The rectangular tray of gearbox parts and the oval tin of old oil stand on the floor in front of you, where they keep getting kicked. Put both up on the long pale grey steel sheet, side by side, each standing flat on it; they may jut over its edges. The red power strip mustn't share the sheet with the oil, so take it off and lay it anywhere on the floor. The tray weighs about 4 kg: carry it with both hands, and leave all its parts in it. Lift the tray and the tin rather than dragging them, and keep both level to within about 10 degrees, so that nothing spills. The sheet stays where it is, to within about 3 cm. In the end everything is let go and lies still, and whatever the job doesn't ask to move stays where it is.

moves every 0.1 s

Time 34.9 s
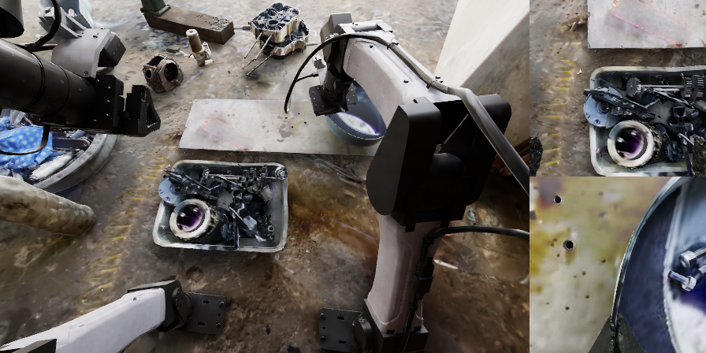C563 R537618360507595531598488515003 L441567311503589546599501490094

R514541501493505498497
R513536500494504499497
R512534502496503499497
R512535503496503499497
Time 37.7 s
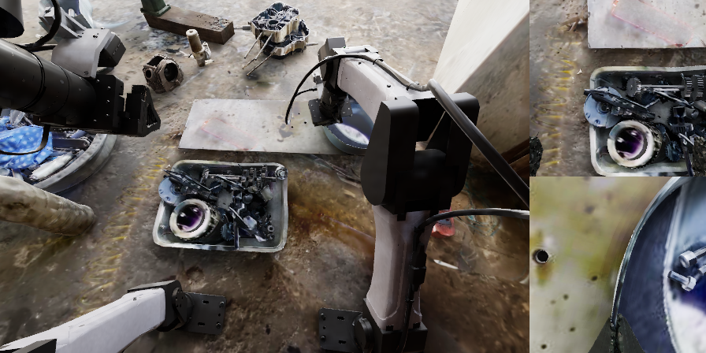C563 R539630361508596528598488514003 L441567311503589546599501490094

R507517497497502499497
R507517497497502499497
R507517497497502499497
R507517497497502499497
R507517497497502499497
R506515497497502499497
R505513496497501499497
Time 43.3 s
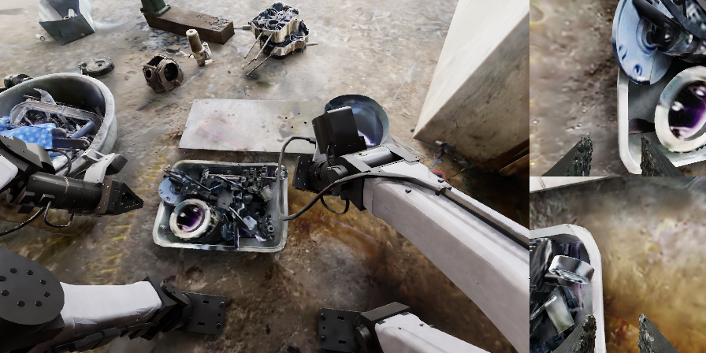C563 R516621310474588541594532490029 L418619295533592519594467494033

R487496493499495505500 L511502496499500494500
R487496493499495505500 L510502496498500494500
R487496493499495505500 L511502496498500494500
R487496493499495505500 L511502496499500494500
R487496493499495504500 L510502496498500494500
R488496493500496504500 L510502496498500494500
R492497494500497503500 L510502496499500494500
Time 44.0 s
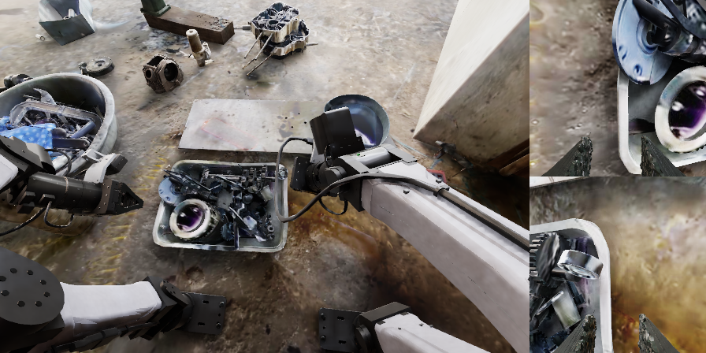C563 R514621310472587540594534492029 L418619295533592519594467494033

R494497495500498503500 L510502496499500494500
R495497496500498502500 L510502496498500494500
R495497496 L511502496498500494500
R496497496 L511502496498500494500
R496497496 L510502496498500494500
R496497496 L510502496499500494500
R496497496 L510502496498500494500
R495497496 L510502496498500494500
R496497496 L510502496498500494500
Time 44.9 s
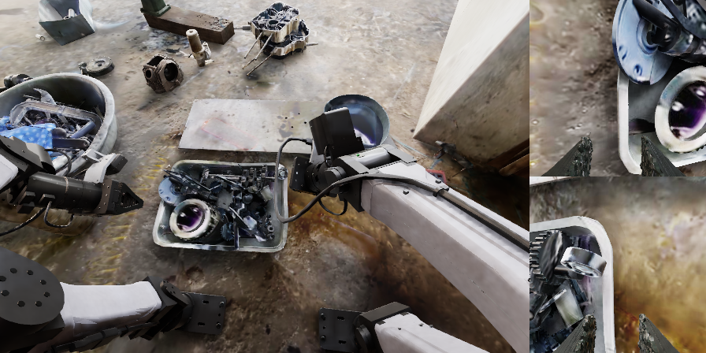C563 R513621309471587539594535493029 L418619295533592519594467494033

R497497497 L510502496499500494500
R498497497 L510501496499500494500
R498498497 L510502496498500494500
R494504496 L514509496498500493500
R489511495 L518516495498500492500
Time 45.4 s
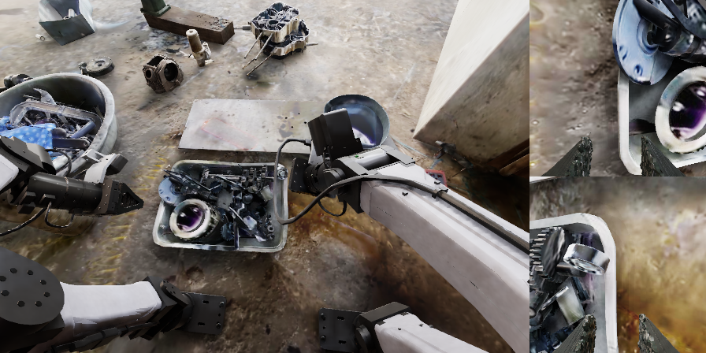C563 R512621308470587539594535494029 L418620295534592519594467494033

R485518495500500502500 L521525494497499491500
R485522499 L523529495498499490500
R487524503 L522529498498499492500
R489527506 L520527499499500493500
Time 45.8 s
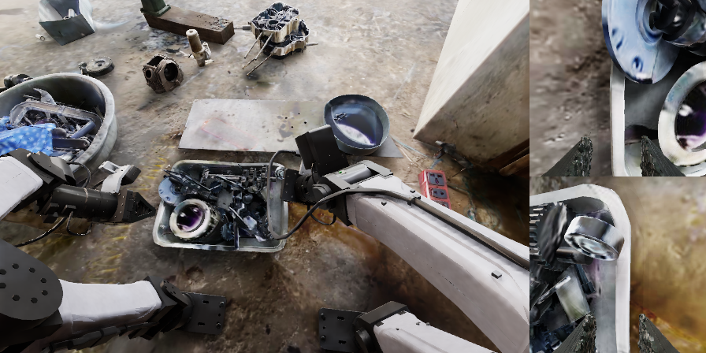C563 R507628306467587537593537495029 L422628293537591517593463495033

R491524507 L517523501500499495500
R493522508 L516521500500499495500
R495518508502502500500 L516519500500499495500
R496517507502502499500 L516517500499499495500
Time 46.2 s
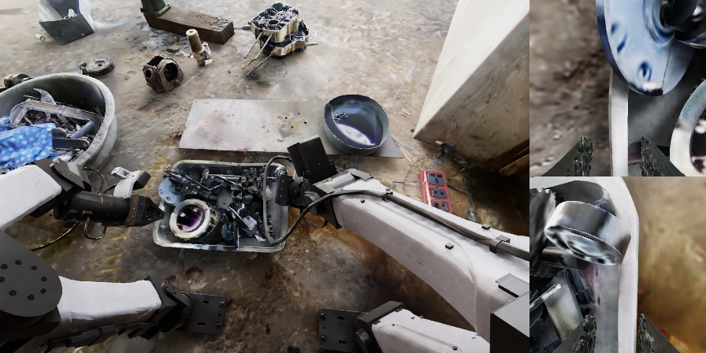C563 R504634306466586537592538495029 L424634293537591517593463495033

R498514506 L514513499499499494500
R499512505 L513510499499499494500
R501510504501502498500 L513507498499499494500
R502509503501502498500 L514506496498499494500
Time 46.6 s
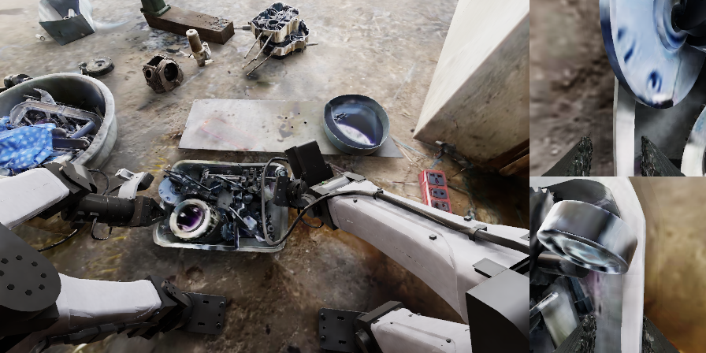C563 R503636307465586538592539496029 L425637294536591518593464494033

R502509502500502498470 L514505496498499494467
R503509502500502498470 L514505496498499494467
R500506502499501499488 L510503496497500495487
R498505500499500500493 L503503495497500498494
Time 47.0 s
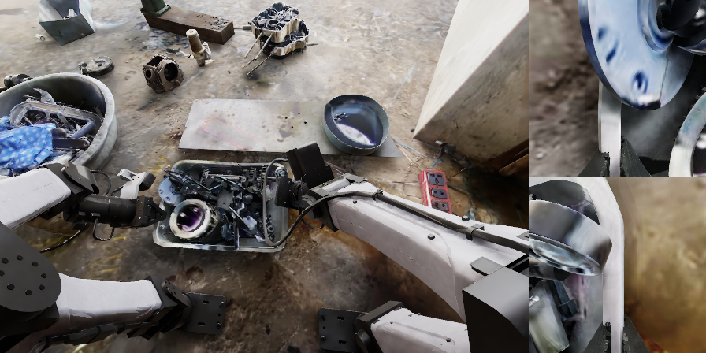C563 R505637307469587539593536494007 L427637294539590519592461495007

R496499505501500501493 L501501498499500500494
R495495509503500502493 L498500502500500501494
R494491511504500502493 L497499504501500502494
R493491511504500502493 L497499504
R492488513505500503493 L496498505
R492485515506500503493 L495497505502500502494
R491483517507500504493 L495496506502500503494
R490481518508500504493 L494495507503500503494
R490478520509500504493 L493494509503500504494
R489476522510500505493 L492494510504500504494
R489476522510500505493 L492494509504500504494
R489476521510500505493 L492494509504500504494
R489476521510500505493 L492494509504500504494
R489476521510500505493 L492494509504500504494
R489476521510500505493 L492494510504500504494
R489476521510500505493 L492494509504500504494
R489476521510500505493 L492494509504500504494
R489477521509500505493 L492494509504500504494
R489477521509500505493 L492494509504500504494
R490472522511500505493 L491491512506501505494
R490466523513500506493 L490487515508501506494
R490466523513500506493 L490487515507501506494
R490466523513500506493 L490487515507501506494
R490466523513500505493 L490487515507501506494
R490466523513500505493 L490487515508501506494
R490467523512500505493 L490487515508501506494
R490467523512500505493 L490487515508501505494
R490467523512500506493 L491487515508501505494
R490467523512500505493 L491487515508501505494
R490467523512500505493 L490487515508501505494
R490467523512500506493 L490487515508501505494
R490467523512500506493 L490487515508501505494
R490467523512500505493 L491487515508501505494
R490467523512500505493 L490487515508501505494
R490467523512500506493 L491488515508501505494
R490467523512500506493 L491488515508501505494
R490467523512500505493 L491488515508501505494
R490467523513500505493 L491488515508501505494
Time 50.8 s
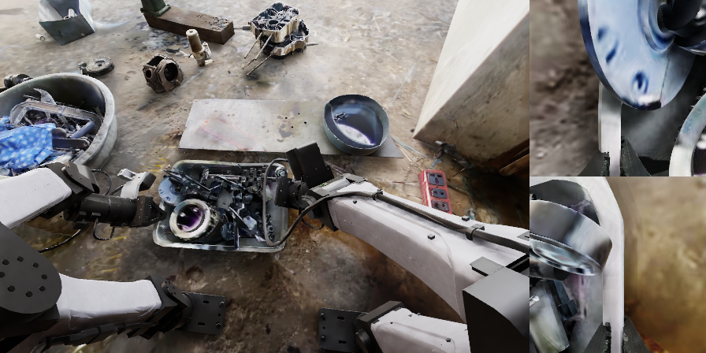C563 R505637307469587539593536494007 L427637294538591518592462495007

R490467523512500506493 L491488515508501505494
R490467523513500505493 L491488514508501504494
R490467523513500505493 L492488514507500504494
R491467524513500505493 L493488513507500503494
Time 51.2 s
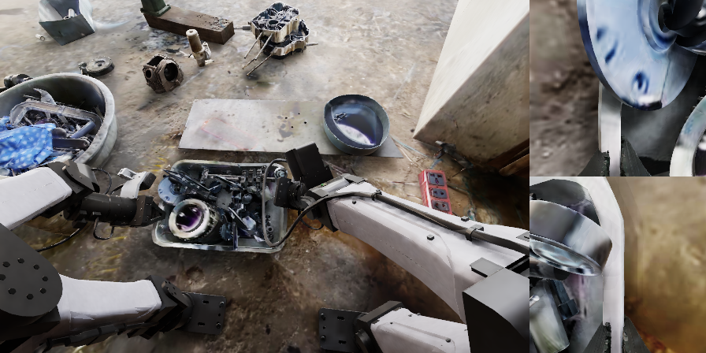C563 R505637306469587539593536493007 L426637294536591518593464494007

R492467524513500505493 L494488513507500502494
R492467524513500505493 L494488513507500502494
R492467524513500505493 L494488513507500501494
R492467525513500505493 L495488513507500501494
R492467524513500505493 L494488513507500501494
R492467525513500505493 L495488513507500501494
R492467525513500505493 L495488513507500501494
R492467525513500505493 L495488513507500501494
R492461524513500505493 L495482512507500501494
R492455523513500505493 L495476512507500501494
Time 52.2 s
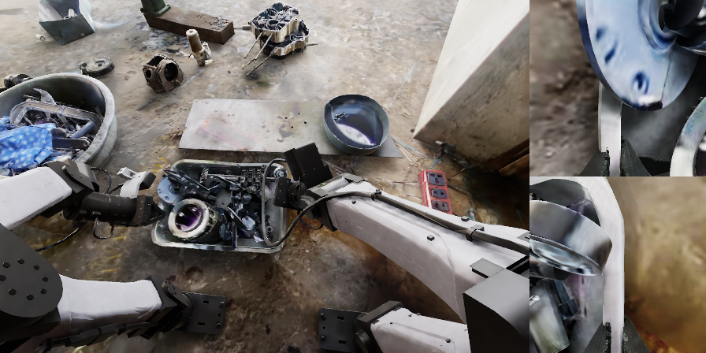C563 R504636307469587538593536493007 L425636294536592518593465494007

R493450521512500505493 L496470511506501500494
R494447519512500505493 L498466509506501500494
R495446518512500504493 L499465507505500499494
R495447516511500504493 L501466505504500498494
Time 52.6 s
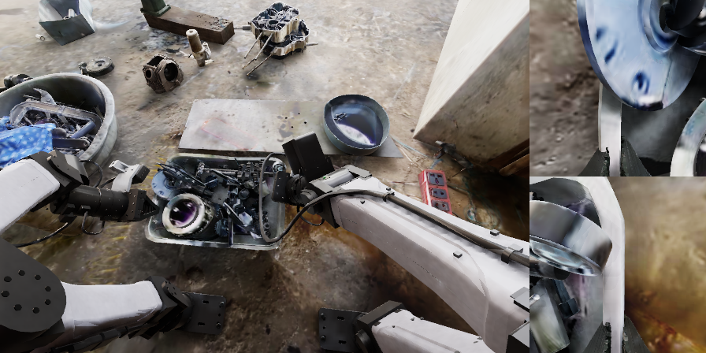C563 R504629307468586539593537493007 L424629295535592519594466493007

R496449517510500503493 L502467506503500498494
R498451518510500503493 L502468508503500497494
R500455524509500502493 L505470514503500497494
R502459529509501502493 L507472520502500496494
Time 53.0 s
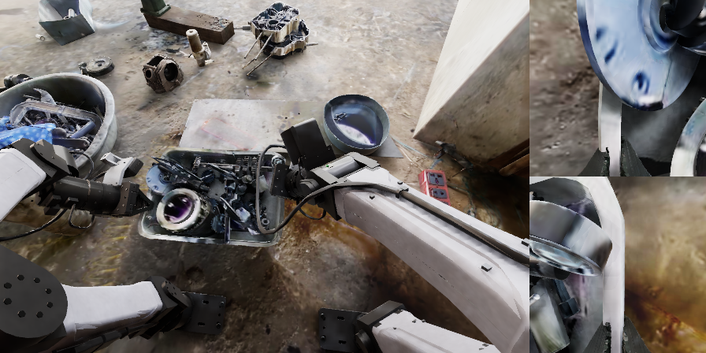C563 R503623308469587538593537493007 L424623296534592518594466493007

R505467533508501501493 L508479524502499496494
R506475535508500501493 L509486525502499495493
R505483534507499501493 L509494522501499493493
R504489531506499501493 L508498518500498493493
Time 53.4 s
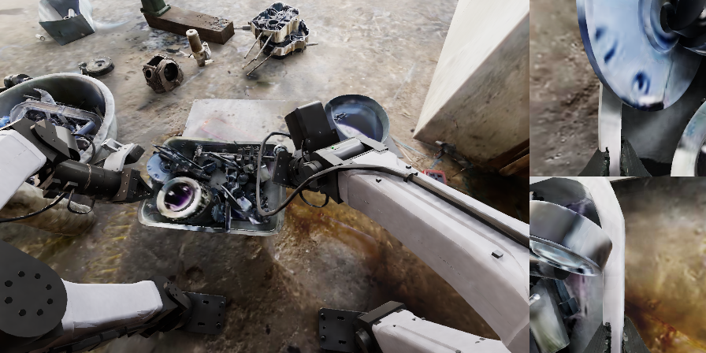C563 R504620312469587539593537492007 L425620302533593518594468492007

R503490527506499501493 L507498515500498493493
R503488527507499501493 L507496514501498493493
R503487528507499501493 L507494516502498493493
R504487530507499501493 L508494518502498493493
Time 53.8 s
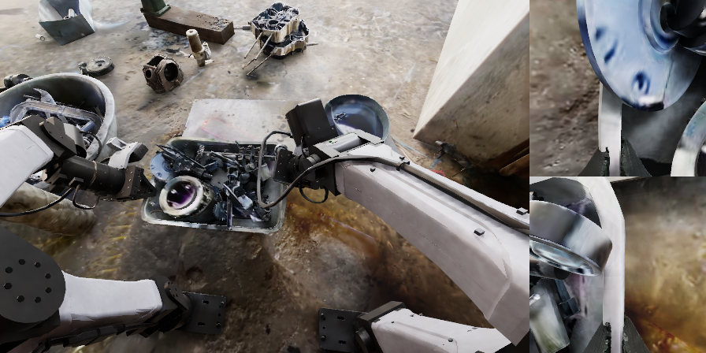C563 R505621314469588537593536491007 L425621304533593516594467493007

R504488531507499500493 L508494519502498493493
R504488529508499500493 L508494517502498493493
R504488525508499500493 L507494513503498493493
R503487522508499500493 L507493510503498493493
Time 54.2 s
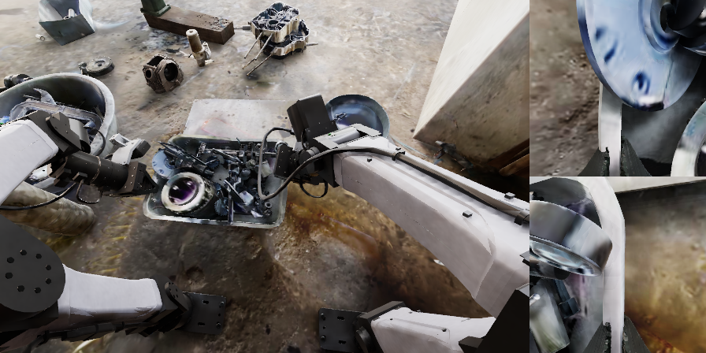C563 R505621316469588536593536491007 L426622306533593516594467493007

R503487521508499500493 L507493509503498493493
R503487521508499500493 L507493509503498493493
R503487521508499500493 L507493509503498493493
R503487521508499500493 L507493509503498493493
R503487521508499500493 L507493509503498493493
R503487520508499500493 L507493509503499493493
R503488517507500501493 L507494507502499493493
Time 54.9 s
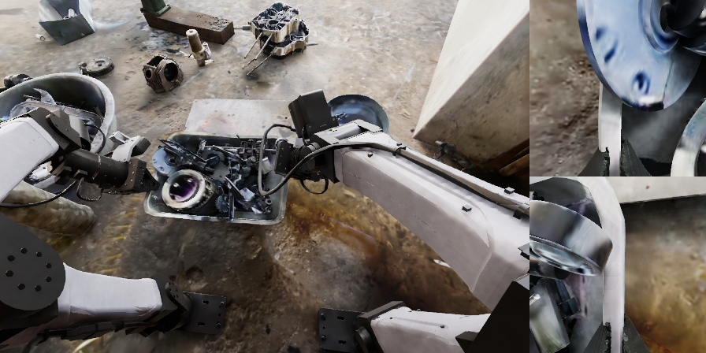C563 R506620318469587538593536492007 L426621308534592517594466493007

R502491513506500501493 L507496504501500494493
R500494510505500501493 L506497500500499495493
R500495509505500501493 L505498499500499495493
R500495509504500501493 L505498499500499495493
R501495516505500501493 L506498506500500495493
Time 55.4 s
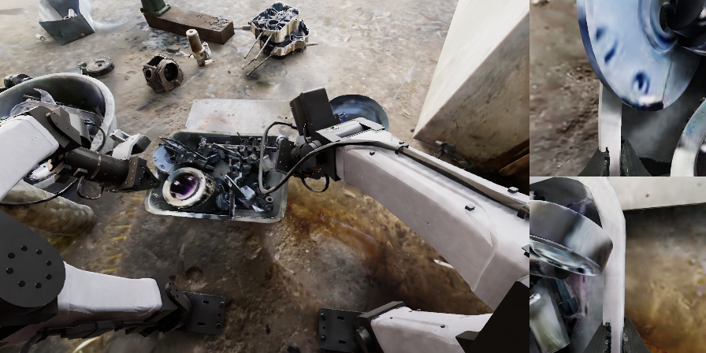C563 R506620319469587538593536492007 L426620309535592518594466492007

R503495522505500501493 L508497513500500496494
R506494534505500501493 L510497524501500496494
R508493542506500501493 L511495532501499496493
R509491548506500501493 L511495540502499497493
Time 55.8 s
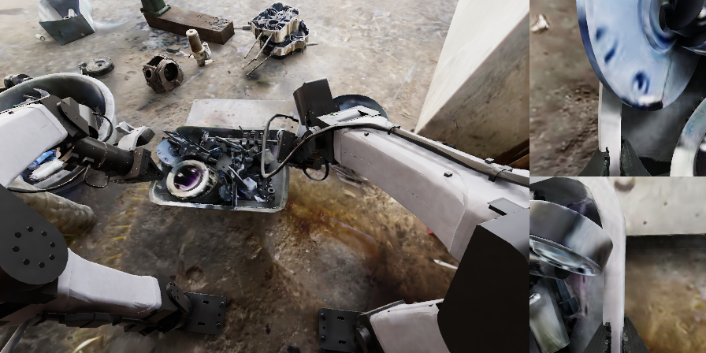C563 R507620327468587538593537493007 L428621316535592517594465492007

R510491551506501501493 L512495543502499497493
R508491537506501500493 L509496529502499497494
R508491536505501500493 L509495528501499497494
R509491537504501501493 L511494530
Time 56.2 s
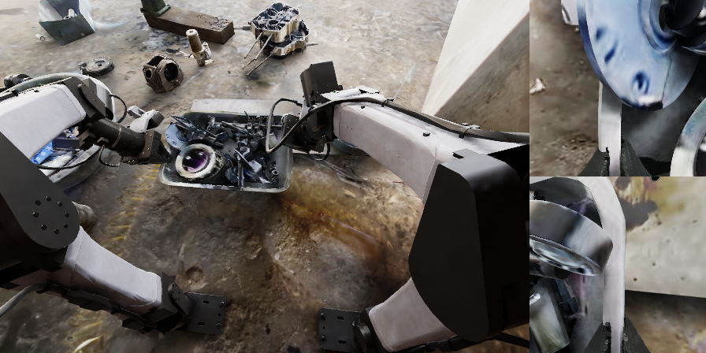C563 R510620339469587539593537493007 L431621328536592518593465491007

R506492532504500501493 L508494523
R508492537505500501493 L508493528
R510490539505500501493 L510491529501499498494
R507489532505500501493 L508491522
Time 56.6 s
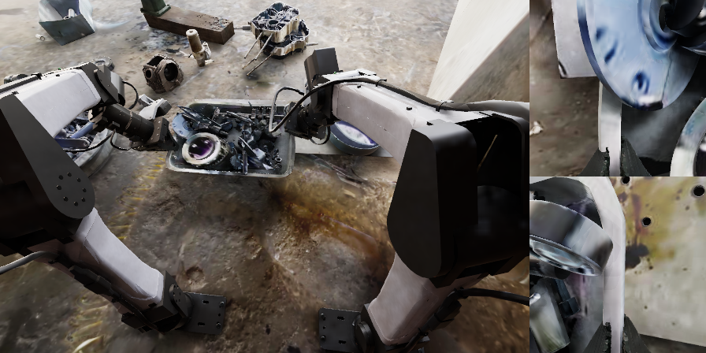C563 R512621349469587539593537492007 L433622339536592518593465491007

R507489536506500501493 L507490527
R508488538505501501493 L509488529
R506488531505500501493 L507488522
R507487534506500501493 L507487524
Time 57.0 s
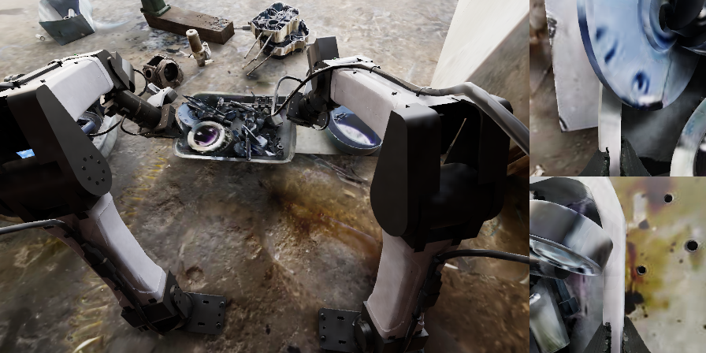C563 R514622359469586540593537492007 L435622349536592518593465491007

R509486532505500501493 L508486522501499499494
R508488532504500501493 L508488521
R507491530505500501493 L506490520
R505497520503500501493 L505495511499499499494
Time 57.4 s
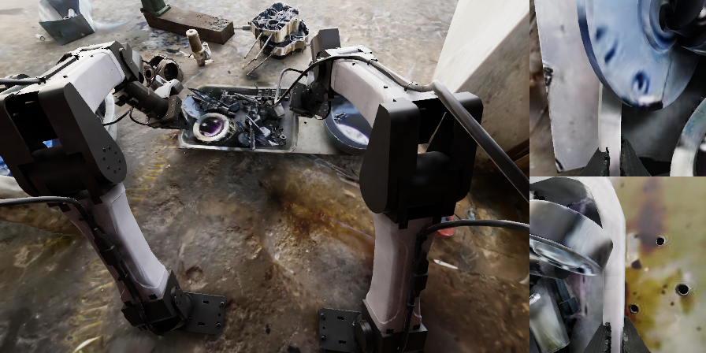C563 R516623367469586540593537492007 L437623358536591519593465491007

R504502513501501501493 L504499504497500499494
R503506508499500501493 L503502498495500499494
R502509506499500502493 L502503495495499499494
R501506504499500502493 L502500494496499499494
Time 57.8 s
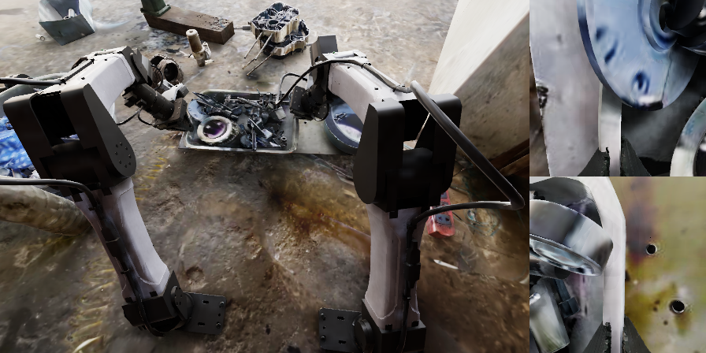C563 R517629369469588536593536490007 L437629359536592514593465492007

R501502504 L502496494497499499494
R501499504501500502493 L502495494497500499494
R501499503500500502493 L501496495497500500494
R501504501499500501493 L501500494496500500494
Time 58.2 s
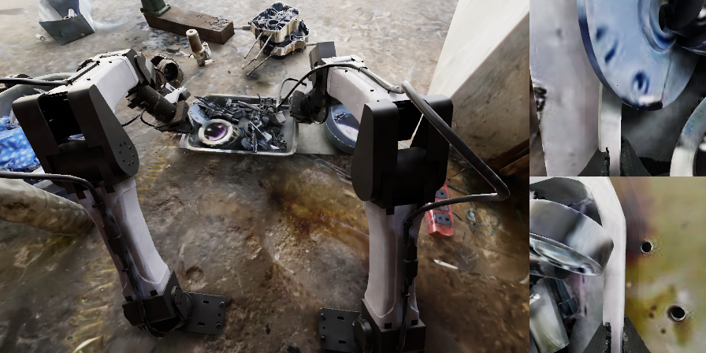C563 R517632369469589534593536490007 L437631359536593512593465493007

R501507499497500501493 L501504493496500500494
R500509497496501501493 L501506491495500500494
R501512495496501501493 L501509491494500500494
R501515493495501501493 L501511490494500500494
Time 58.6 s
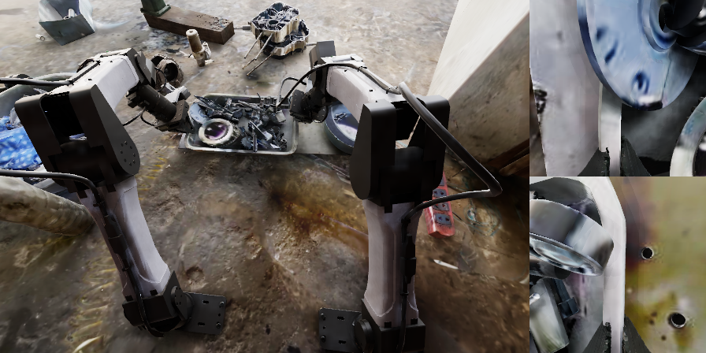C563 R517632369469589534593536490007 L437631359536593511593465494007

R501518492494501501493 L501513489493500500494
R500520491493501501493 L500516489493500501494
R500523490492501501493 L500518488492500501494
R500524489492501501493 L500519488492500501494
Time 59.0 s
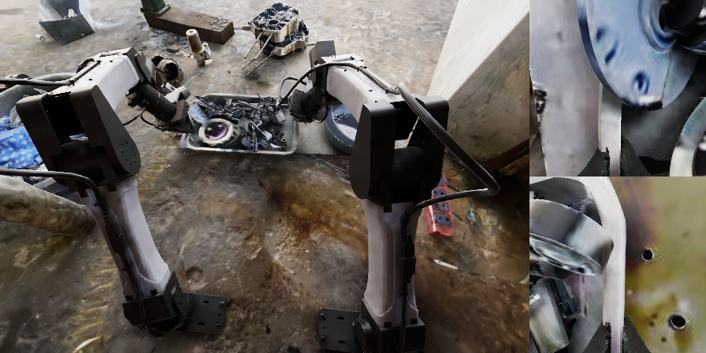C563 R517632370469589534593536490007 L437631359536593511593465494007

R500523488492501501493 L499519488493500501494
R500523488492501501493 L498519487493500501494
R500523488492502501493 L498519487493500501494
R500523488492501501493 L499519488493500501494
R500523488492501501493 L499519488493500501494
R501523488492502501493 L499518488493500501494
R500523488492501501493 L499519487493500501494
R501523488492502501493 L499519488493500501494
R500527483489501501493 L500521484491500501494
R500531479487501501493 L500524480489500501494
R500533476486501500493 L500525478488500501494
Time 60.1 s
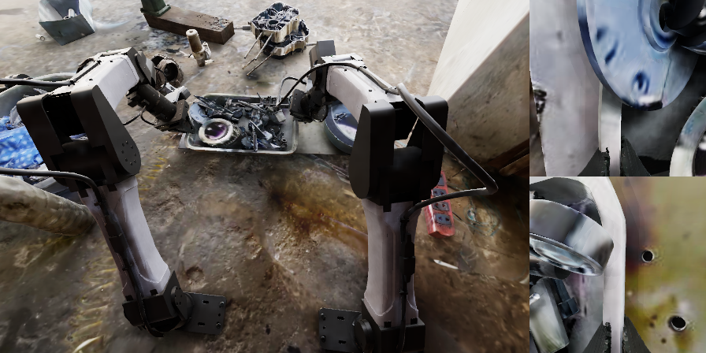C563 R517632370468589534593536491007 L437631359536593511593465494007

R500535473485501500493 L500526476487500501494
R499537471484501500493 L500528474486500501494
R499539469483501500493 L500529472485500501494
R499540466482501500493 L500530470484500501494
R499542464481501500493 L500531469483500501494
R499543463480501500493 L500532468483500501494
R499543463480501500493 L500531469483500501494
R499543464480501500493 L500532469483500501494
R499543464480501500493 L500531469484501501494
R499542464480501500493 L499531470484501501494
R499543463480501500493 L500532470484500501494
R499543464480501500493 L500531470484500501494
R499543464480501500493 L500531470484501501494
R499543463480501500493 L500531469483500501494
R499543464480501500493 L500532469483500501494
R499543463480501500493 L500531470484500501494
R499543463480501500493 L500531470484500501494
R499543464480501500493 L500531470484501501494
R499543463480501500493 L500532469484500501494
R499543464480501500493 L500531469484500501494
R499543463480501500493 L500532469483500501494
R499542464480501500493 L500532468483500501494
R500541466482501500493 L500530470484500501494
R500540469483501500493 L499529473485500501494
R501539472484500500493 L499529475486500501494
R501537474486500500493 L499528477487500501494
R501537474486500500493 L499527477487500501494
R501537474486500500493 L499527476486500501494
R501537474486500500493 L499528476486500501494
R501537474486500500493 L500527476487500501494
R501537475486500500493 L500528476487500501494
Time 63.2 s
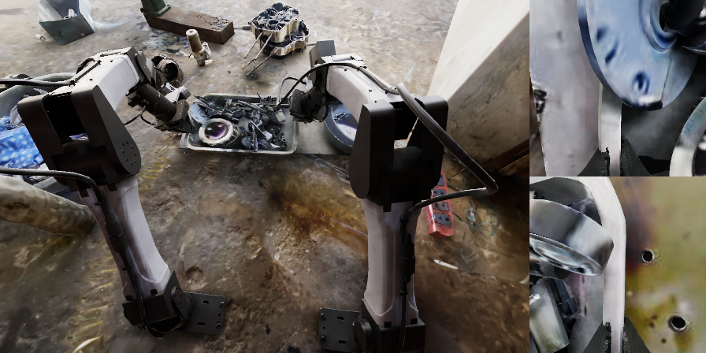C563 R517632370468589534593537491007 L437631359536593510593465494007

R501536475486500500493 L499528476487500501494
R501535475486500500493 L499528476487500501494
R501535475486500499493 L499528476487500501494
R501535475486500499493 L500528476487500501494
R501535475486500499493 L500528476487500501494
R501535475486500500493 L500527476487500501494
R501535475486500500493 L500527476487500501494
R501535476487500499493 L500527476487500501494
R501535476487500499493 L500527476487500501494
R501535476487500499493 L499527476487500501494
R501535476487500499493 L499527477487500501494
R501535476487500499493 L499526478488500501494
R501534476487500499493 L500526478488500501494
R501534476487501499493 L500526478488500501494
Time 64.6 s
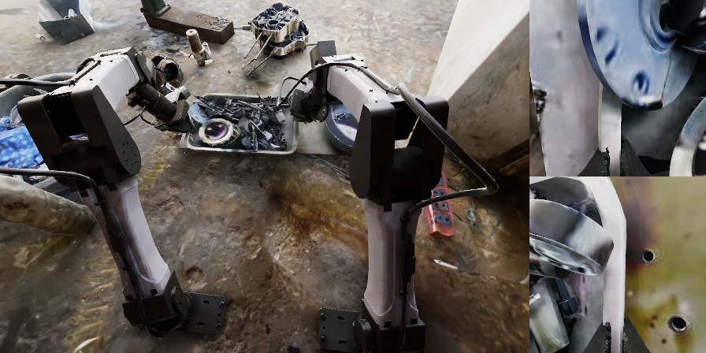C563 R517632370467588533592537491007 L437631359536593510593465494007

R501534476487501499493 L500526478488500501494
R501534476487501498493 L499526478488500501494
R501534476487501498493 L499526478488500501494
R502534476487501498493 L499526479488500501494
R501519478489501499493 L500519484491500501494
R500504480492501499493 L501513489494500501494
R500503480492501499493 L500513489495500501494
R500496482494501499523 L499506491496500501524
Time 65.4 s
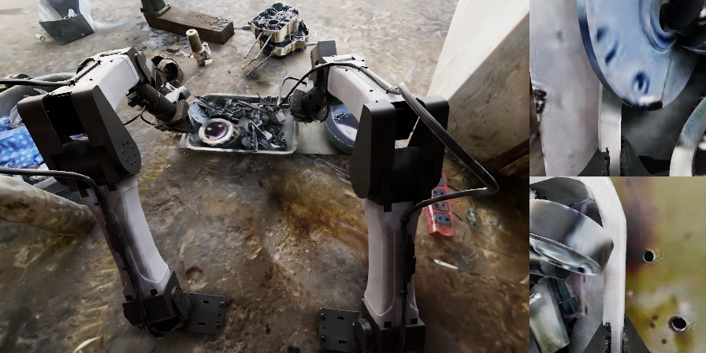C563 R517632370467588534592538491009 L437631359536593510593465494009

R500489484496501499523 L498499492498500501524
R502483481496501500518 L497494491499500502518
R503479478495501499500 L495489491500499502500
R506470475496502500500 L492477490503498502500
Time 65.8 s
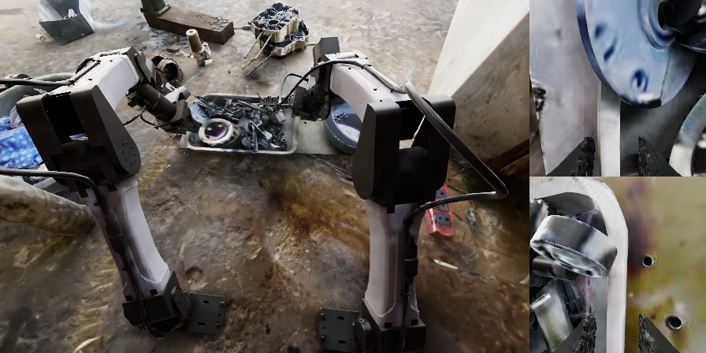C563 R518629371467587537592538492029 L438630359536593510593465494030

R508464473497502500500 L489466490505497503500
R509460473499503500500 L486456492508497504500
R509457475500503500500 L484452493510496504500
R505461478501502500500 L486456492509497504500
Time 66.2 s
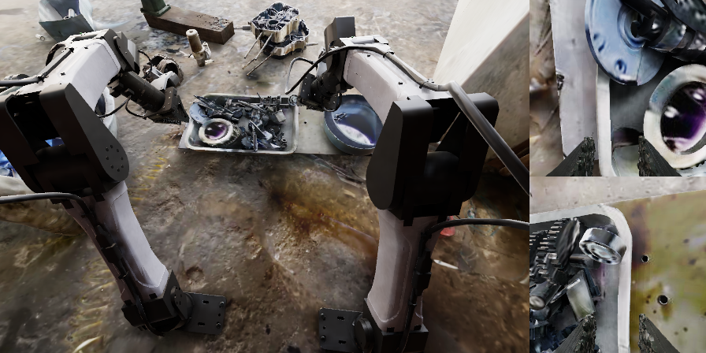C563 R521616370467583544592540493029 L435617359533592521594468493030

R503466481501501500500 L489461491508497503500
R501475481500501500500 L492470491506498502500
R500482482499501500500 L494477491504498502500
R499489482497501500500 L495485492502498501500
